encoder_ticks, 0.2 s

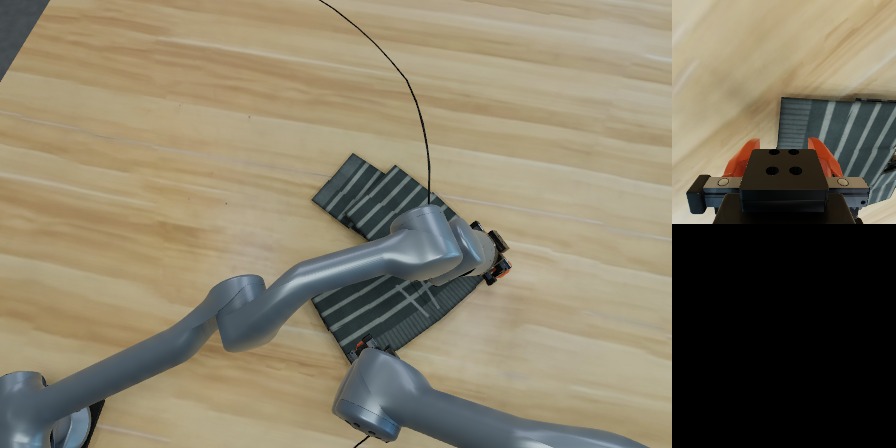R joints 75 122 -82 47 -20 -63, 185 -40 40, 34 -4 -94, 64 74 20, 49. L joints -59 158 -153 51 8 -10, 392 -196 42, 38 -41 -83, 74 68 0, 49. Camera 28 -7 918, 38 8 -92, 20 -98 0
2905,3435,1118,2582,1815,1334,49,1381,3841,308,2633,2136,1939,49

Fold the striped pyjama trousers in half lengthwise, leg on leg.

2905,3438,1117,2582,1814,1332,49,1378,3848,307,2626,2139,1936,49
